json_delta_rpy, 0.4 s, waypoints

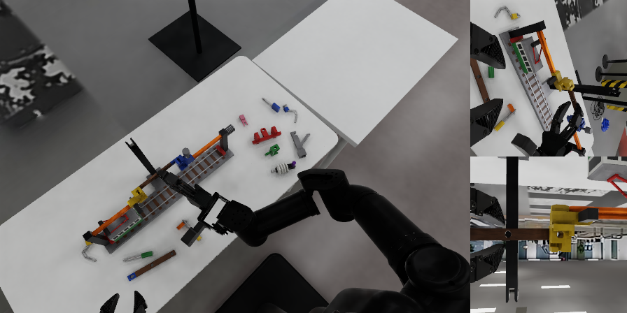R 625 -34 173, 97 25 0, 1 -1 100, 26. L 394 227 270, 67 -49 -56, -59 -81 1, 38. Camera 242 6 1053, 28 -27 -92, -69 -72 0

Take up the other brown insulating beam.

{"right": {"position": {"x": -8.4, "y": -3.0, "z": 0.0}, "rotation": {"roll": -0.5, "pitch": 0.0, "yaw": -0.2}, "grip": 0.33}, "left": {"position": {"x": -0.6, "y": -0.7, "z": 1.0}}}
